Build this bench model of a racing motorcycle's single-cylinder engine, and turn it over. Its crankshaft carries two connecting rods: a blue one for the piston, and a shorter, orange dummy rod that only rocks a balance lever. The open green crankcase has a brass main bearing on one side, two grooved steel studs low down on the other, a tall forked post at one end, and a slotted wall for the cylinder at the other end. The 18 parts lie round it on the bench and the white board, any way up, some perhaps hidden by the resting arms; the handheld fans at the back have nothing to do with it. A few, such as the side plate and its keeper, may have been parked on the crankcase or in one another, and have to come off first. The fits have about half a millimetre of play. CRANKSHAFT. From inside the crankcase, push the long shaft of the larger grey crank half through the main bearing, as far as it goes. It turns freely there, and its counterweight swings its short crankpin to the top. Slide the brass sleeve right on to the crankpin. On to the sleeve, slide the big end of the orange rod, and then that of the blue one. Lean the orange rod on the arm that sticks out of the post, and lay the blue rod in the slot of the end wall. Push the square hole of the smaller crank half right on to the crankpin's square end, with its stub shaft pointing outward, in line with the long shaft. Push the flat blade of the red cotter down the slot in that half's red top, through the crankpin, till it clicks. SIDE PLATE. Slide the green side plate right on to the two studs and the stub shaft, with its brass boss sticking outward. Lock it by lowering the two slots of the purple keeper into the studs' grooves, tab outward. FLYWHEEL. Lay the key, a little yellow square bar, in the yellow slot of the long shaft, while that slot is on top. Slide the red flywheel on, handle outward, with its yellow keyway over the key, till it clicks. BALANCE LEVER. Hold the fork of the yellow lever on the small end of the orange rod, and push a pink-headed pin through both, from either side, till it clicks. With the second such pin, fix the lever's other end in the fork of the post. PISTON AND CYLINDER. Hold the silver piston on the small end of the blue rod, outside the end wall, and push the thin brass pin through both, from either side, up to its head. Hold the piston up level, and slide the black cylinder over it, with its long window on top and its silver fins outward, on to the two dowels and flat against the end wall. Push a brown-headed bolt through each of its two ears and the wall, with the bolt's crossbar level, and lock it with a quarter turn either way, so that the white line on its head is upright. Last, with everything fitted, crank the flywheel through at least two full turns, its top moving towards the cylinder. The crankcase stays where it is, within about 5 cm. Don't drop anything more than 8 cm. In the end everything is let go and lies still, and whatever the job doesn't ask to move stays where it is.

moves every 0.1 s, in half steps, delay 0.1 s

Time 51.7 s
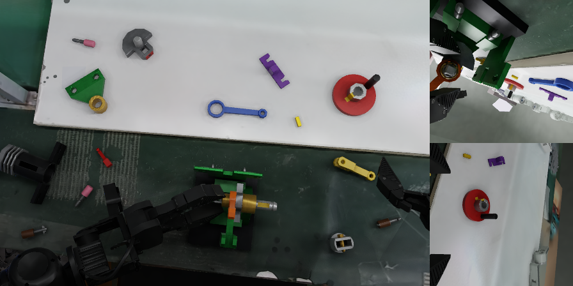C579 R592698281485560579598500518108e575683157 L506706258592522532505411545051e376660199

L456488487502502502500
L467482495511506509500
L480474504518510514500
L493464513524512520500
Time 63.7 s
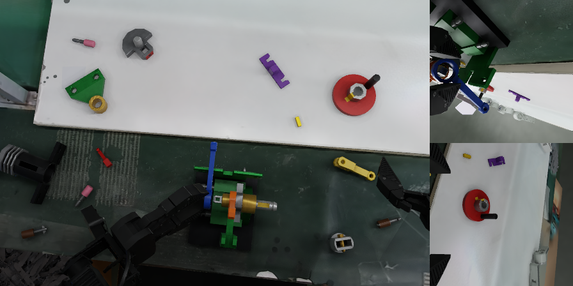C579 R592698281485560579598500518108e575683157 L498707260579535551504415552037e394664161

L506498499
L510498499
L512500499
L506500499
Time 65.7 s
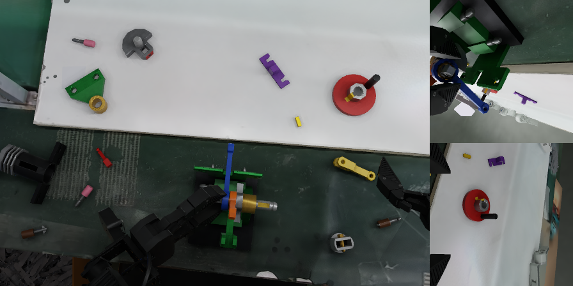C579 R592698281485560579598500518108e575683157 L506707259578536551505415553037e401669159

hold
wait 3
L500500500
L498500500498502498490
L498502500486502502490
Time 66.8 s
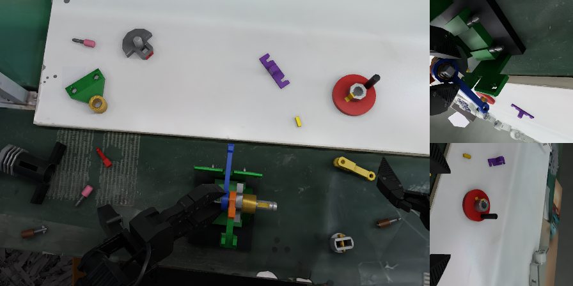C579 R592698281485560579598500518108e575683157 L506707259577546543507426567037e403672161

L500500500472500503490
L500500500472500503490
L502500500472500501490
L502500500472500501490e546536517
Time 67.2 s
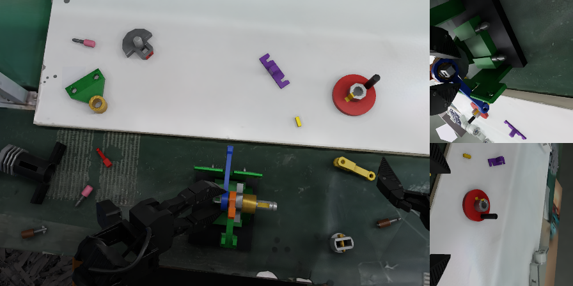C579 R592698281485560579598500518108e575683157 L506708258576556533509441580037e409678163

L502500500472502503490e547538525
L502500500472500503490
L502500500472500503490
L504500500484500502490e501522544
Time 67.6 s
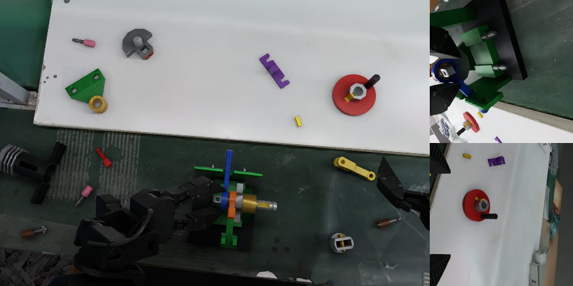C579 R592698281485560579598500518108e575683157 L506708258575563520511459590037e417684168

L508498501e478508535
L506500497
hold
hold
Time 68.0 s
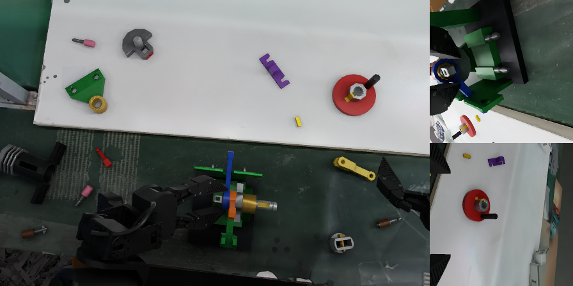C579 R592698281485560579598500518108e575683157 L506708258574565518511463592037e417687174

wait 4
L500500500500502498516
L500500500500502498516
L500502500500500500514
L498502500500500502506
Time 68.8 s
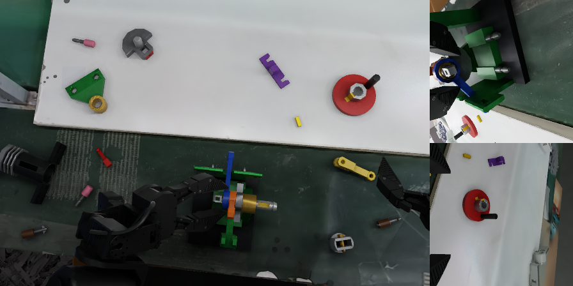C579 R592698281485560579598500518108e575683157 L507708258575564517511463592048e416687174

hold
hold
hold
hold
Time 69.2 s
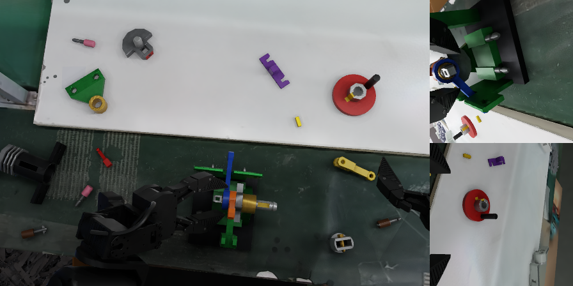C579 R592698281485560579598500518108e575683157 L507708258575564517511463592051e416687174

L492494499
L486488498
L477480494
L473476493
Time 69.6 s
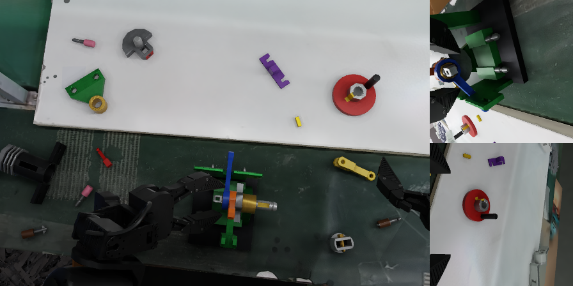C579 R592698281485560579598500518108e575683157 L505706258575564517512463592051e415686174

L467472494e464484502
L461468496e458482505
L463478514509506507486
L467488532516512514486
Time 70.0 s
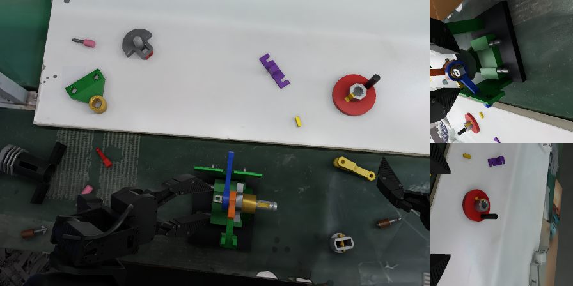C579 R592698281485560579598500518108e575683157 L498701257574565516513462592050e409684175

L471496547522516520489
L472500553524518521500
L472504555525520523500e445486588
L472504557525520523500e439478591
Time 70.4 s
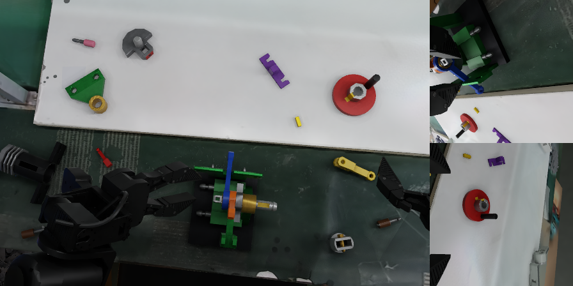C579 R592698281485560579598500518108e575683157 L493701265567572517529453583038e402683186

L472502559525520523500
L474502557523518524500
L472502557523518524500
L474502555524520521500e455456565
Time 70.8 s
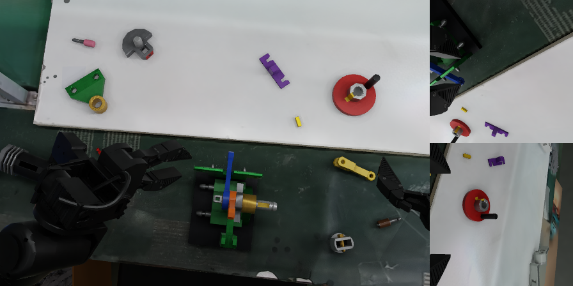C579 R592698281485560579598500518108e575683157 L487701276557579521548446569038e393679201

L472504555524520521500e453448563
L472504555525520523500
L474504555523520524500
L474502555523520524500
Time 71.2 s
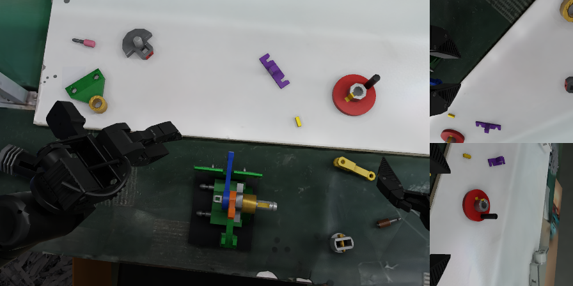C579 R592698281485560579598500518108e575683157 L482702287548583527566445552038e385671213

L474502557525520523500e479462545
L474502557524520521500e480462540
L472504555523518524500
L472504555523518524500
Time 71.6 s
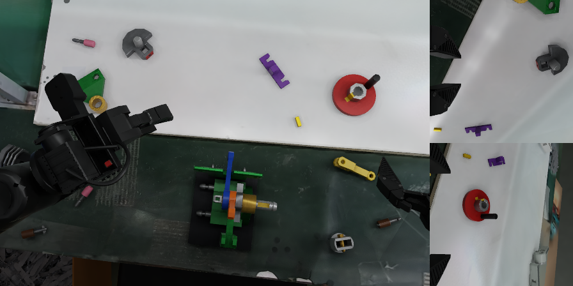C579 R592698281485560579598500518108e575683157 L476702298539585535580450532038e382664221

L474502553522520522500
L474502555524520521500
L474502555524520521500
L474504553522520522500
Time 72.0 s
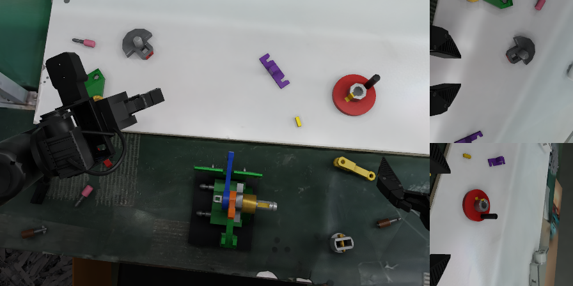C579 R592698281485560579598500518108e575683157 L471703309531584545591460512038e381661226

L472504555523518524500
L474504553523518524500
L476502553520520522500
L474502553520520522500
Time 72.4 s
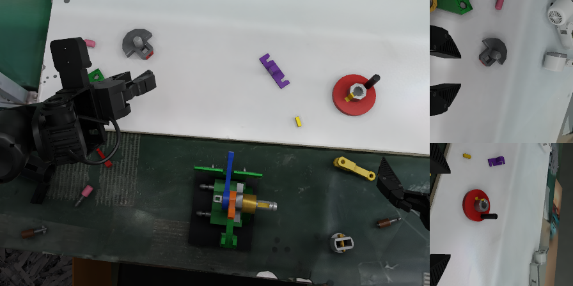C579 R592698281485560579598500518108e575683157 L466703319524580555597475493038e381658230

L472502553522518522500
L477504545520516520500
L485504530512512515500
L492508523507508509500
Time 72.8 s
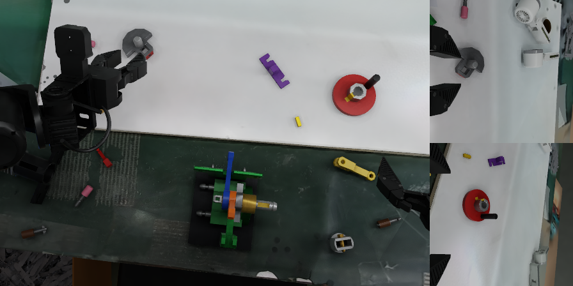C579 R592698281485560579598500518108e575683157 L461704329520575563597491479038e382656233

L498510522507506505500
L500514518504504504500
L500512516502504504500
L501510512
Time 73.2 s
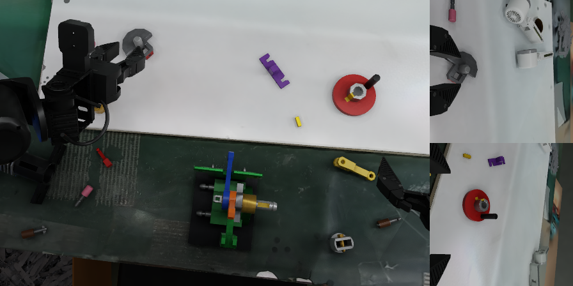C579 R592698281485560579598500518108e575683157 L460705334520573566597496475038e383657234

L501508510502502502500
L501508510502502502500
L501508510502504502500
L501506510
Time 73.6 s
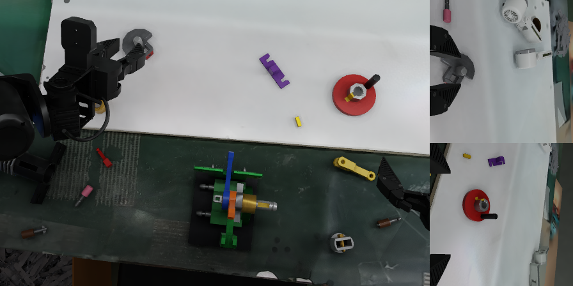C579 R592698281485560579598500518108e575683157 L460707336520572567596498473038e384658235

L501506506502502502500
L502504502
L504502500
hold
